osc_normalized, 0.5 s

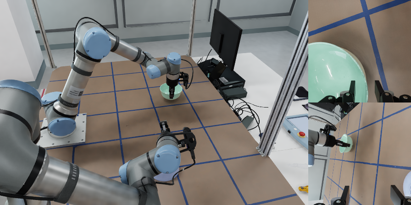R 508 -2 233, 22 84 -50, 14 -53 -84, 64. L 667 503 68, 6 25 -97, -25 -93 -26, 32. Camera 315 -687 915, 16 79 -59, 98 -20 0

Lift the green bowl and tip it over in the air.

[0.000, 0.000, 0.000, 0.000, 0.000, 0.000, -0.47, -0.001, 0.005, -0.016, 0.000, 0.000, 0.000, 1.00]
